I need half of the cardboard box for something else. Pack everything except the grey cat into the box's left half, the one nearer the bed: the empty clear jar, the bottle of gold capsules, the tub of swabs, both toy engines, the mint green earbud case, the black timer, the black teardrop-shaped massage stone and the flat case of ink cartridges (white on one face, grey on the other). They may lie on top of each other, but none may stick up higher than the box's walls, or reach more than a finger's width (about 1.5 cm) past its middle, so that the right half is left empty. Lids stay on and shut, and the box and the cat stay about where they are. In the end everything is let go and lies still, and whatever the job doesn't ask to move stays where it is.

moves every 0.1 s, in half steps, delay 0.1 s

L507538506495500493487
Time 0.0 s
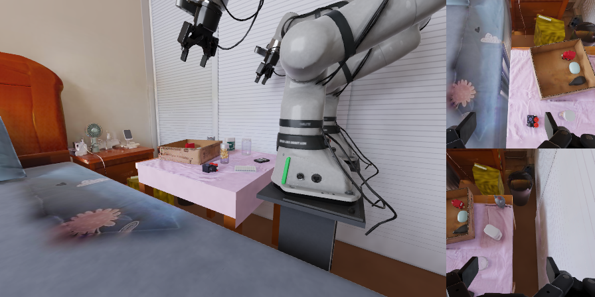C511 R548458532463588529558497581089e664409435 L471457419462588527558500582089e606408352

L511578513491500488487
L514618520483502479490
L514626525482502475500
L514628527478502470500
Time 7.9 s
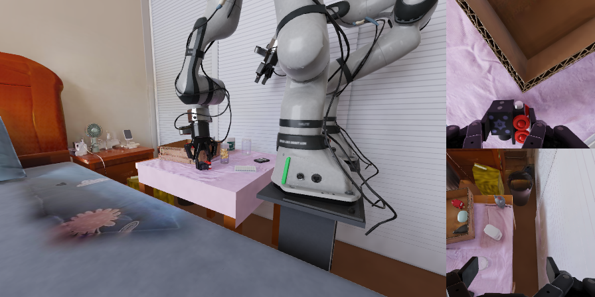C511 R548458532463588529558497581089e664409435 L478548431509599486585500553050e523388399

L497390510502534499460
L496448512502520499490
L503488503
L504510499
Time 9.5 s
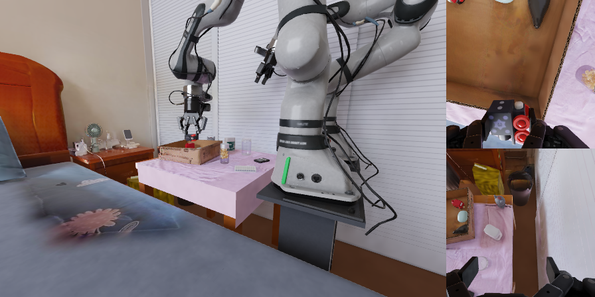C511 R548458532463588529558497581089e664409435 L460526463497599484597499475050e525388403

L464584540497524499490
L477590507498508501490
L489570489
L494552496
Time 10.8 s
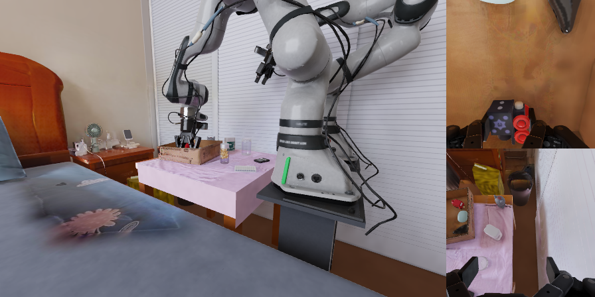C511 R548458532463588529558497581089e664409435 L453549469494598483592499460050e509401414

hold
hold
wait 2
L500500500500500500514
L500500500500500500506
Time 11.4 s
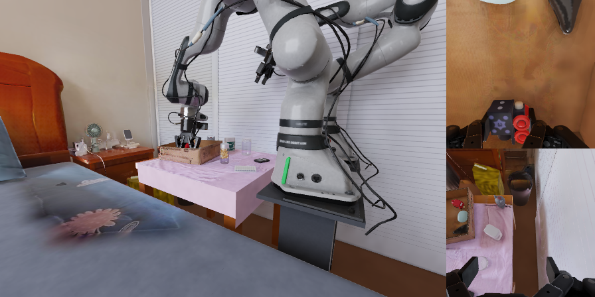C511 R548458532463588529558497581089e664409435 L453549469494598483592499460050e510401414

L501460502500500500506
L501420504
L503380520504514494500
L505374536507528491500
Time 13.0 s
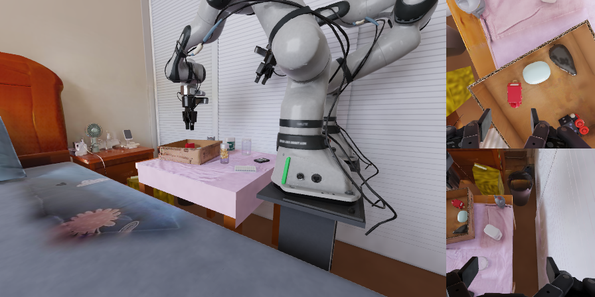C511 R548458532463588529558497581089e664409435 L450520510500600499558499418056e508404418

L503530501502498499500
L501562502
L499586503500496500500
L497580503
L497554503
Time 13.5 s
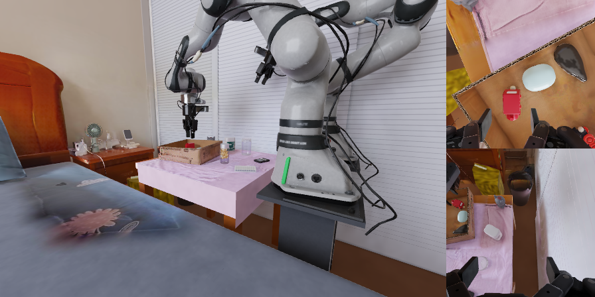C511 R548458532463588529558497581089e664409435 L451533510501600499559499419056e505408420

L496540501
L496528501
L499522503
L499510503
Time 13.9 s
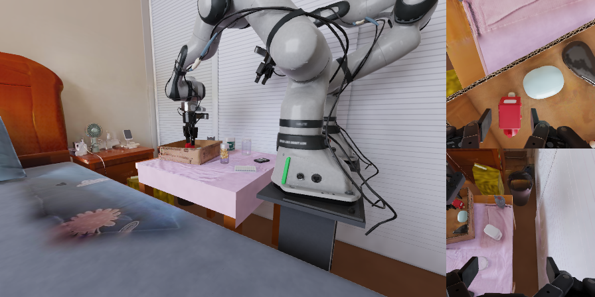C511 R548458532463588529558497581089e664409435 L451541510500600499559499419056e503412423

hold
hold
hold
hold
L500500500500498500460
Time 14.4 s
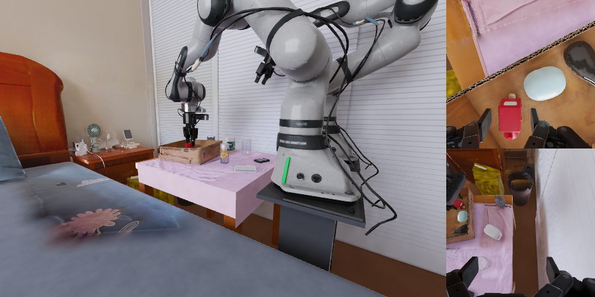C511 R548458532463588529558497581089e664409435 L451542510500600499559499419056e503413423

L500500500499498498460
L500500500499500498460
L500498500500500500460
L509468479502500499469
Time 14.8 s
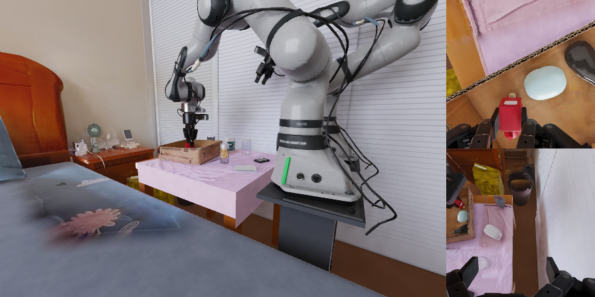C511 R548458532463588529558497581089e664409435 L450542510500600499560499420029e503412423

L517438455502500499473
L525436432500474500473
L528460427499448498473
L521494464501468497490
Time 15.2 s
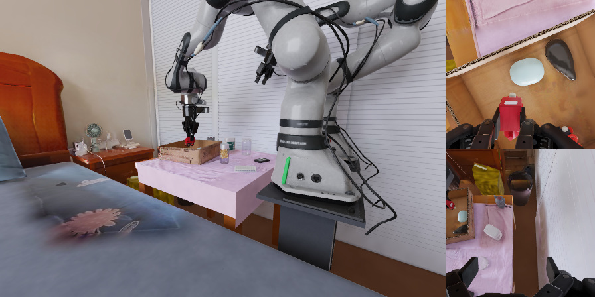C511 R548458532463588529558497581089e664409435 L453532500500600499571499429027e508403417

L506502493502494499490
hold
hold
hold
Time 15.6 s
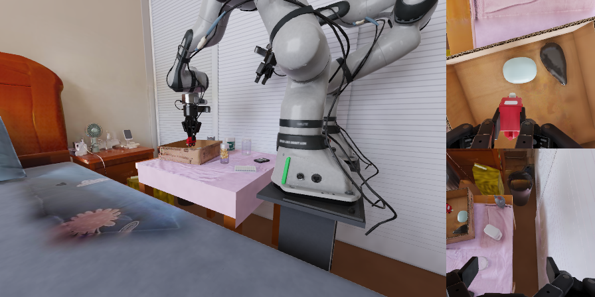C511 R548458532463588529558497581089e664409435 L455531498501600499576499435027e511400415

L506496483500464500490
L511492468500430500490
L517492459501420502490
L517494466501420502490
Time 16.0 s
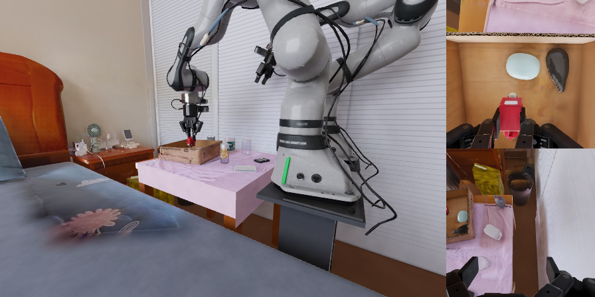C511 R548458532463588529558497581089e664409435 L456531493501600499594499465027e513398414

L514500469500422500490
L512500470500422500490
L514498469500420500490
L516498468501420502490
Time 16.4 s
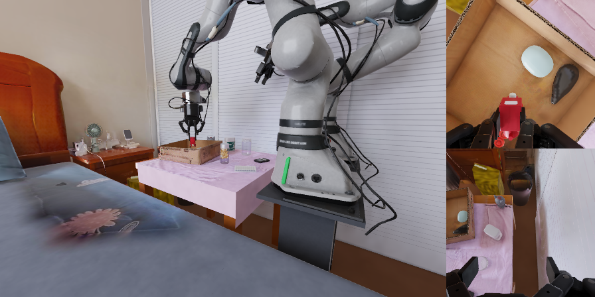C511 R548458532463588529558497581089e664409435 L458530486501600500597499525027e518395412

L515498466501420502490
L514500465501420502490
L515502460500420500490
L518504457500422500490
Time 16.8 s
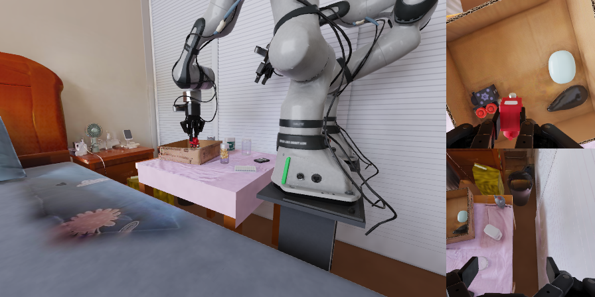C511 R548458532463588529558497581089e664409435 L460530479501600500564499577027e522392410

L521518443503454501490
L523532431503488501490
L516542442
L507540467
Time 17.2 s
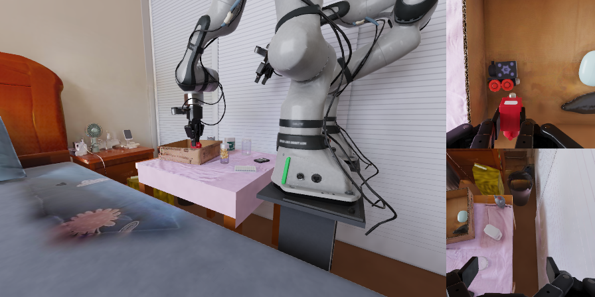C511 R548458532463588529558497581089e664409435 L464534468501600500540499591027e525389407

L501530491
L502526495
L499512498
hold
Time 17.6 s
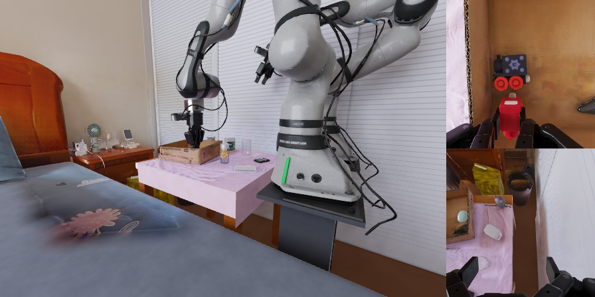C511 R548458532463588529558497581089e664409435 L465541463501600501540499591027e523391408

hold
hold
hold
L502500499500500500514
L502500499500500500505
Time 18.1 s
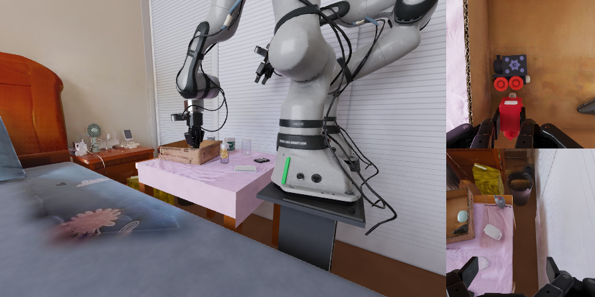C511 R548458532463588529558497581089e664409435 L465541463501600501540499591027e523391408

L500458504500500500505
L499416509
L499406558508508493500
L497434604518516487500
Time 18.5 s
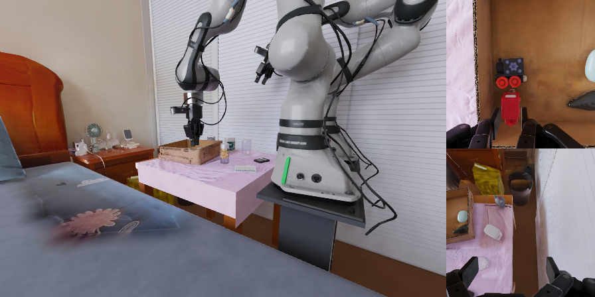C511 R548458532463588529558497581089e664409435 L464530466501600502542498591032e526389405

L490490637525520482500
L484512632526522484500
L487512610521516488500
L491504593514510491500
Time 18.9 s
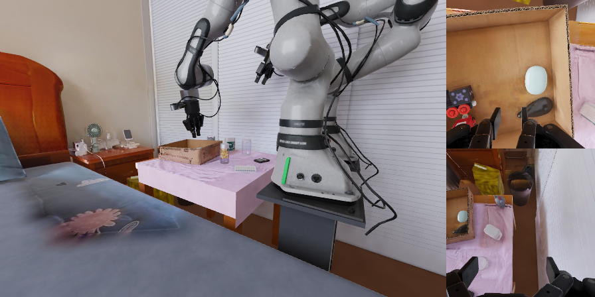C511 R548458532463588529558497581089e664409435 L462526492512598518553478582032e521392410

L496500546505506496500
L499502513
L502502493
L500500496
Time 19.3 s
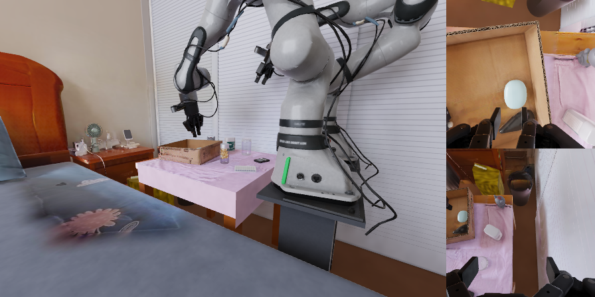C511 R548458532463588529558497581089e664409435 L461527501516596522555473579032e517396414

hold
hold
hold
L507530506500496500526
L513562512500492500526
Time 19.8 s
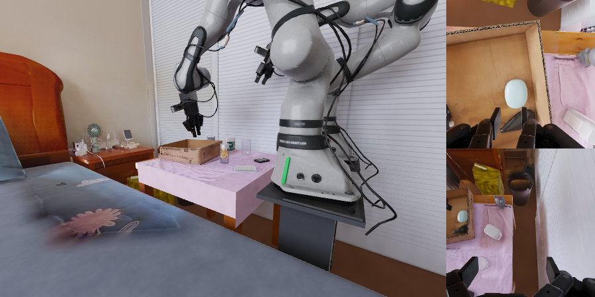C511 R548458532463588529558497581089e664409435 L462527500516596522555473579033e516397415

L514584520500490500523
L510580522500490500513
L505554518500494500500
L502540512
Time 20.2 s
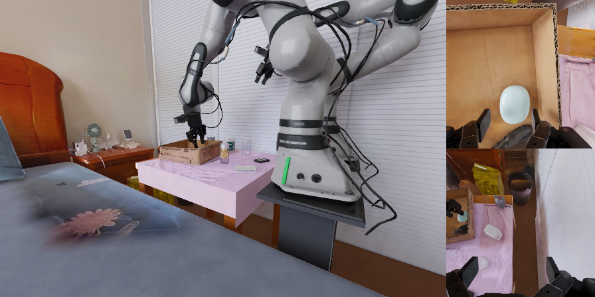C511 R548458532463588529558497581089e664409435 L464542503514596522550474583058e512403420

L502526510
L503522507
L501512504
L497504499
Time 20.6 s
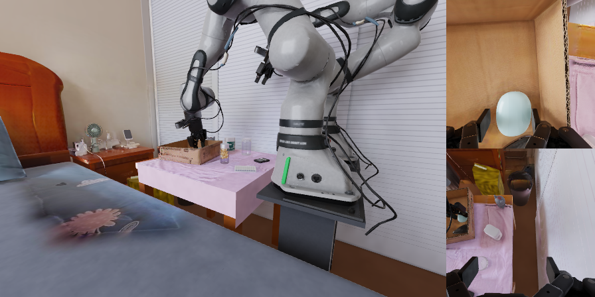C511 R548458532463588529558497581089e664409435 L465548505514596522550474583058e510406423

L491500488499498503500
L487500482
L486502475496500501500
L487502477494502502500
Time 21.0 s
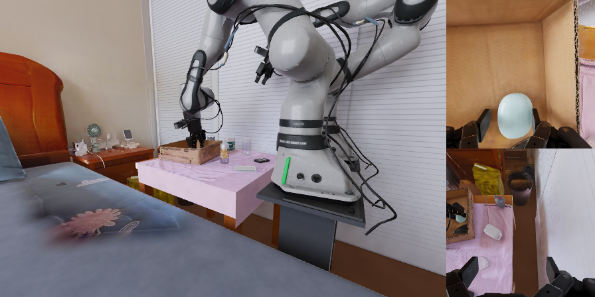C511 R548458532463588529558497581089e664409435 L463548502513597522549475583058e510406423

L492504486482500509500
L501506497472500517500
L508504510470500518500
L500506506475498514500
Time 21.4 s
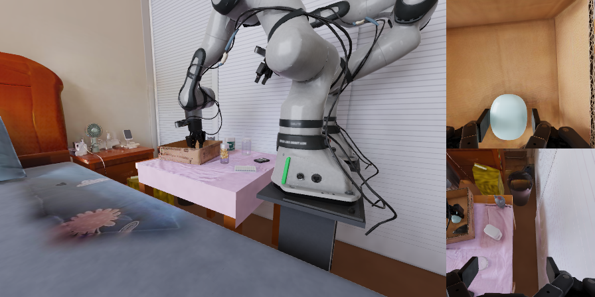C511 R548458532463588529558497581089e664409435 L463549500506599509551489585058e514406427

L486506492486498508500
L490502495
hold
hold
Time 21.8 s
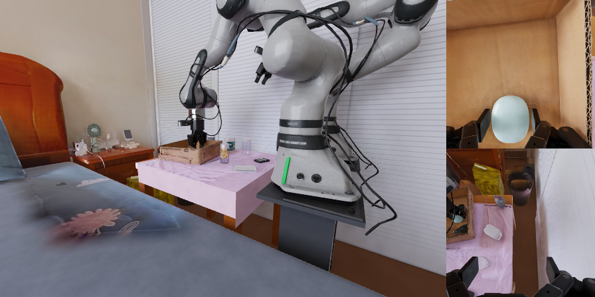C511 R548458532463588529558497581089e664409435 L462550501501600501551499586058e518407431

hold
hold
L499500498500500500460
L500500500500500500460
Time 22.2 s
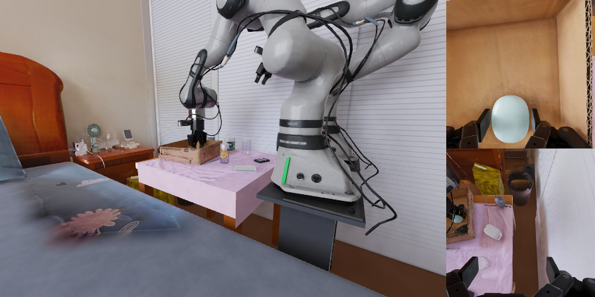C511 R548458532463588529558497581089e664409435 L462550500501600501551499586057e518407431

L500500500500500500460
L500500500500500500460
L494464483500500500460
L485428467500500500460
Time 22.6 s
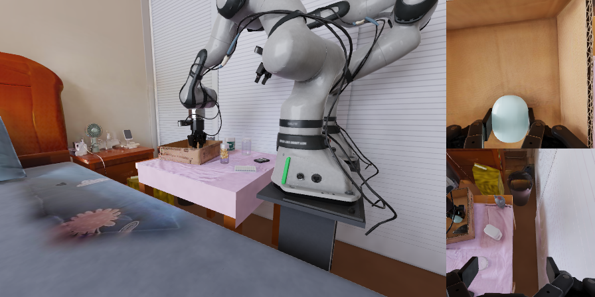C511 R548458532463588529558497581089e664409435 L462549500501600501551499586047e518406430

L480422452500530500490
L481448450500558500490
L488486462499574498490
L487490471500584500490
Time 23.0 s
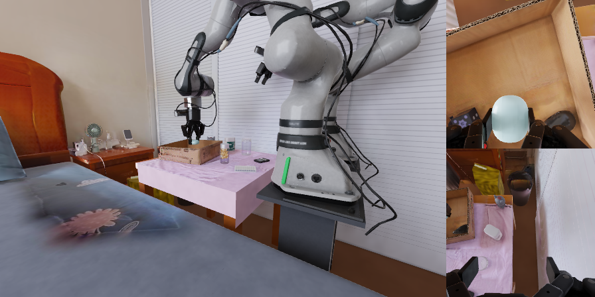C511 R548458532463588529558497581089e664409435 L458536491501600500574499567047e520398421

L490486478502586499490
L490488474502586499490
L494496485499548498490
L497500497500508500490
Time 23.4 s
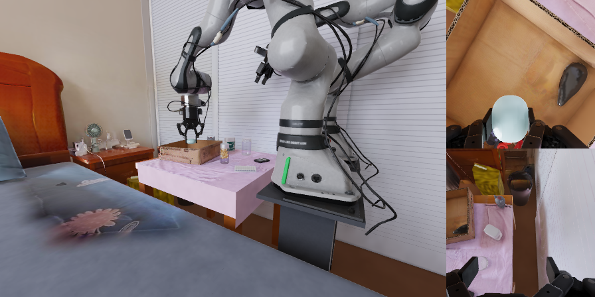C511 R548458532463588529558497581089e664409435 L456534486501600500599499514047e518396416

L503500507
hold
hold
L494498490500532500490
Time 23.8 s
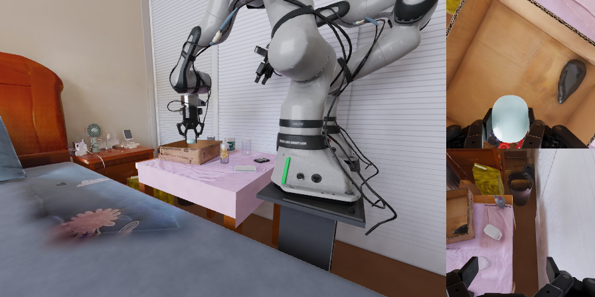C511 R548458532463588529558497581089e664409435 L456534486501600500599499512047e518396415

L488496481500564500490
L486494469502570499490
L487492466502568499490
L488508451500536500490
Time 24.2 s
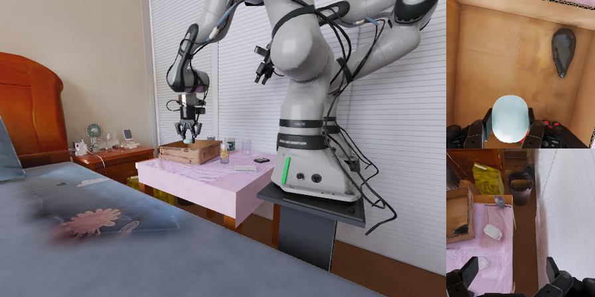C511 R548458532463588529558497581089e664409435 L453533481501600500595499469047e516395412

L484522436500506500490
L488536447
L499536468
L505530492
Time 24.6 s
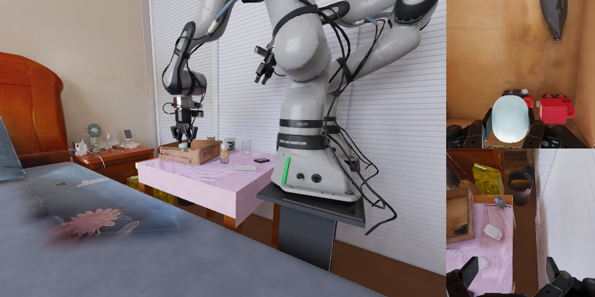C511 R548458532463588529558497581089e664409435 L451538470501600499592499461047e515395409

L504524494
L499512496
hold
hold
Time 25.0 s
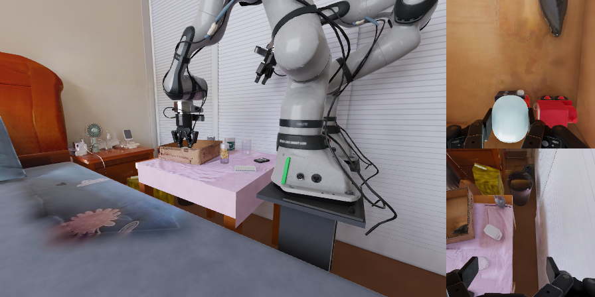C511 R548458532463588529558497581089e664409435 L452542469501600500592499460047e513396409

hold
hold
L500500500500500500514
L500500500500500500505
L502466499500500500505
